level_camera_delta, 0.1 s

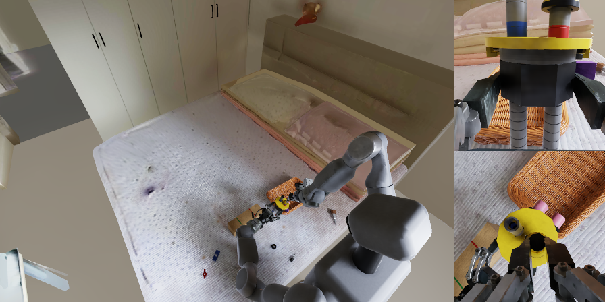R 373 1233 771, -16 87 46, 97 22 -9, 16. L 332 1329 780, 78 1 63, 62 13 -77, 64. Camera 1495, 0 73 69, 100 0 0

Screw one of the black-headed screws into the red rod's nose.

R499502500500500500484 L500500500500500500480
